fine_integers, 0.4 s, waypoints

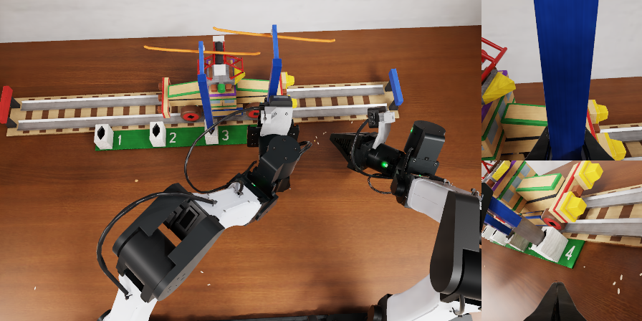R 393 -200 103, 60 73 -32, 44 -64 -62, 0. L 455 -57 156, 99 -3 -12, -3 -100 -1, 16. Camera 29 22 899, 37 -1 -93, -4 -100 0
39327,-19960,10250,-20340,-1630,-10174,0,45537,-5656,15579,23470,-508,20731,1645

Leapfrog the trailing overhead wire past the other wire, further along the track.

39319,-19954,10237,-20350,-1624,-10155,0,45264,-4744,12839,24421,-541,20632,0
